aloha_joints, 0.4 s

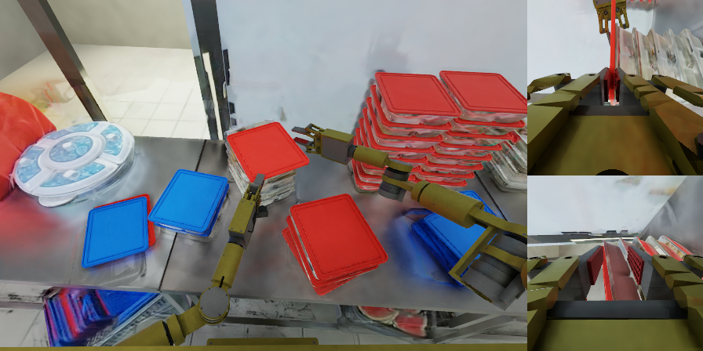R joints -54 80 -141 42 -31 26 -29, 759 -126 228, 63 75 -21, -14 -15 -98, 35. L joints -80 -103 146 -77 113 43 -10, 539 6 240, 96 -27 0, 0 0 -100, 7. Torso joints 359. Base. Head 0 49. Camera 64 0 810, 65 -1 -76, -1 -100 0
[-1.400, -1.803, 2.554, -1.349, 1.974, 0.742, -0.181, 0.08, -0.934, 1.401, -2.456, 0.742, -0.546, 0.459, -0.512, 0.42, 0.359, 0.000, 0.000, 0.000, -0.001, 0.860]

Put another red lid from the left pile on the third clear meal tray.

[-1.408, -1.802, 2.555, -1.336, 1.982, 0.749, -0.198, 0.00, -0.934, 1.401, -2.456, 0.742, -0.546, 0.459, -0.512, 0.44, 0.359, 0.000, 0.000, 0.000, 0.000, 0.858]
